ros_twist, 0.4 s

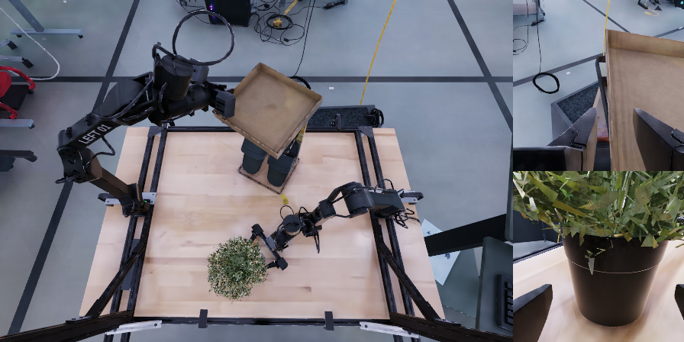R -184 28 42, -59 80 -12, 80 60 1, 79. L 198 89 446, 65 -63 -43, -61 -77 20, 22. Camera -251 4 931, 41 1 -91, 1 -100 -1

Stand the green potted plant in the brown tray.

right_twist: {linear: {x: -0.015, y: 0.022, z: -0.002}, angular: {x: 0.03, y: 0.03, z: 0.00}}
right_gripper: {position: 0.079}
left_twist: {linear: {x: -0.033, y: 0.032, z: 0.030}, angular: {x: 0.00, y: 0.00, z: 0.00}}
left_gripper: {position: 0.022}
